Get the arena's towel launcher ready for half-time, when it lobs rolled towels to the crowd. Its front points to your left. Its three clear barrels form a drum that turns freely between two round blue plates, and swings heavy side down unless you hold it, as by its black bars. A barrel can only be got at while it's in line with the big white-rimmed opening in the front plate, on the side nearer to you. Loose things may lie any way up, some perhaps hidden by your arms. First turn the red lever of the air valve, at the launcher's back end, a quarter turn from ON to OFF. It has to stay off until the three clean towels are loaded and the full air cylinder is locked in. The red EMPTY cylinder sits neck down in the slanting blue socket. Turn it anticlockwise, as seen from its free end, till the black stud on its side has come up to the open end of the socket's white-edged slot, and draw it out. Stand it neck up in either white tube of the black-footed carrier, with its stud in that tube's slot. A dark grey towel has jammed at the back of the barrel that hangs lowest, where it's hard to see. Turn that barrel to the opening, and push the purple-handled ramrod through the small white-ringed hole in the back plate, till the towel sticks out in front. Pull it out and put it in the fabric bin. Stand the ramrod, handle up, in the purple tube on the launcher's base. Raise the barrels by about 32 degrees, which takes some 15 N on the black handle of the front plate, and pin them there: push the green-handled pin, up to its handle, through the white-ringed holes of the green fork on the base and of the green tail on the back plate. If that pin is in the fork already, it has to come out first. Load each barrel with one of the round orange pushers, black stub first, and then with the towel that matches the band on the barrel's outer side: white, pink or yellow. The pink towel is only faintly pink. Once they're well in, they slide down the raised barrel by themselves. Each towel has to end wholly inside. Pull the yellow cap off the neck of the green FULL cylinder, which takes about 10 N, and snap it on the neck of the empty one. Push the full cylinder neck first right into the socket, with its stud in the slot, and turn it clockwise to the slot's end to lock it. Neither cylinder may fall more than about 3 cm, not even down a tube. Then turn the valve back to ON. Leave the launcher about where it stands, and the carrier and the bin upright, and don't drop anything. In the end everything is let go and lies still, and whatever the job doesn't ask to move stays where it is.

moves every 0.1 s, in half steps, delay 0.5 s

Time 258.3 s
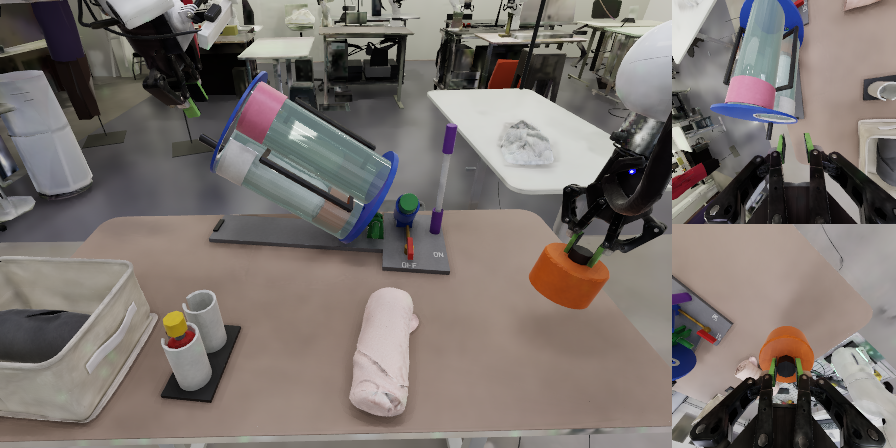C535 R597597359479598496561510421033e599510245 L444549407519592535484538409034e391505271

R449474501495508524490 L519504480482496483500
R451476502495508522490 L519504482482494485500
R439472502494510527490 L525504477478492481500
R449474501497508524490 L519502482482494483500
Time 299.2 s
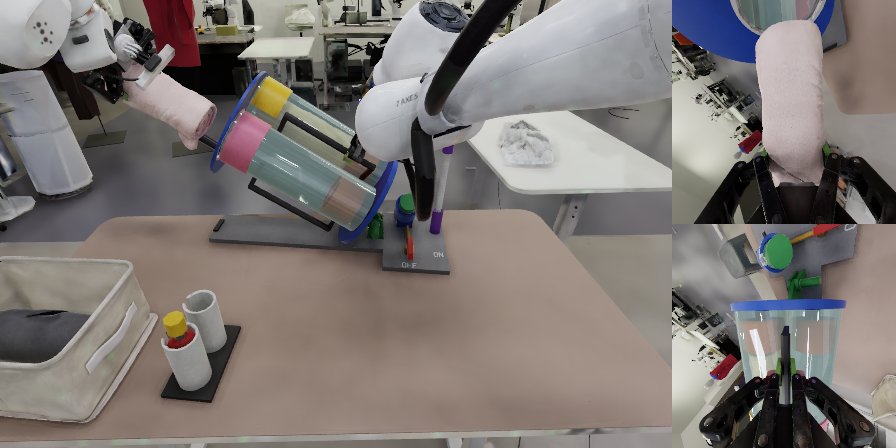C535 R510582425471578555462543418015e583511289 L408548436496572569455561434070e390505275

L496486503
L496486503
L496486503
L498492502
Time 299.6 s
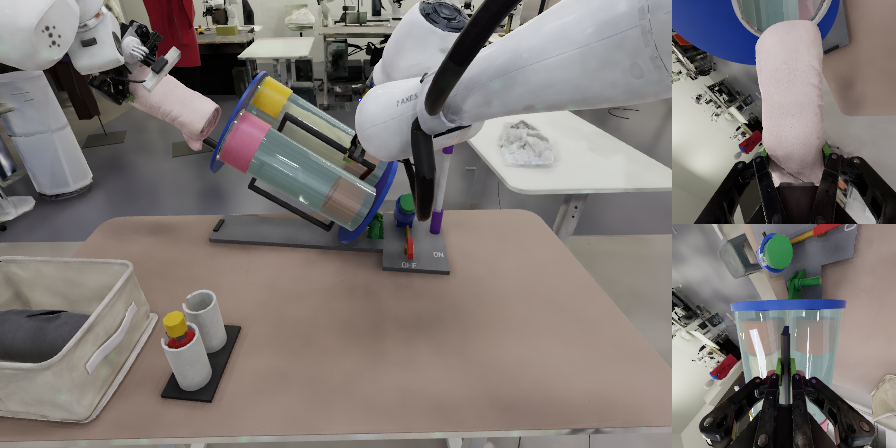C535 R510582425471578555462543418015e583511289 L410549437496572569455561434070e391505277

hold
hold
hold
hold
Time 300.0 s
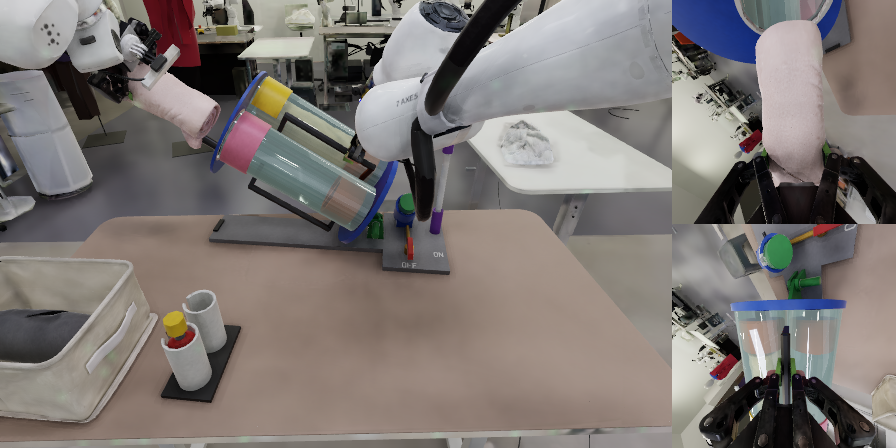C535 R510582425471578555462543418015e583511289 L410548437496572570455561435070e391505277

hold
hold
L502500498
L507502495
L515506492
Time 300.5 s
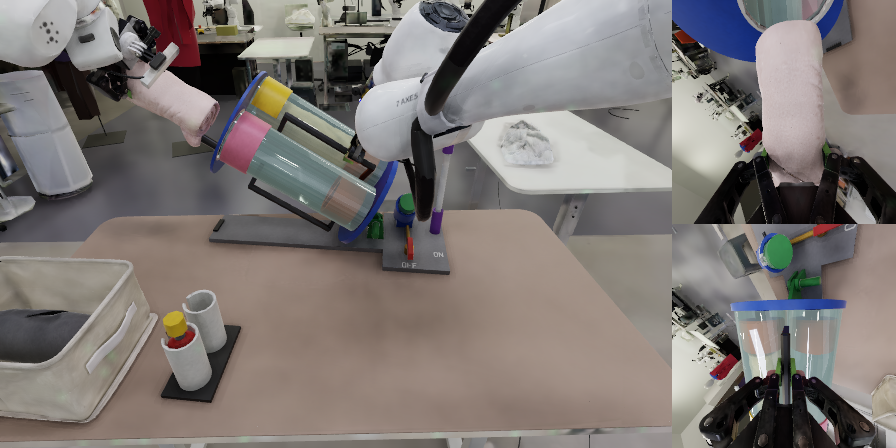C535 R510582425471578555462543418015e583511289 L409547438496571570455561435070e391505277

L524510489500502502490
L530514490
L532516490
L531520492
L533520494
L537524495
L541526495
